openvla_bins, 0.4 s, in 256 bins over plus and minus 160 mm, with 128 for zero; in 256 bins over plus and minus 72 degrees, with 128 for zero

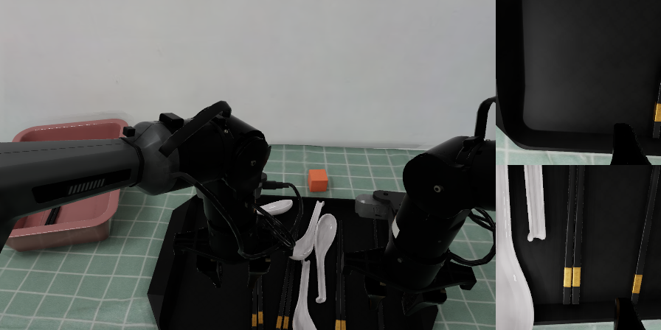R 185 176 471, 1 75 66, 99 9 -12, 37. L -17 150 492, 0 76 66, 100 1 -1, 37. Camera 529, -1 -75 -66

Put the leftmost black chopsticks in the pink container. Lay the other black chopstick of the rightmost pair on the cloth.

130 126 129 127 131 130 102 136 132 126 128 128 128 95
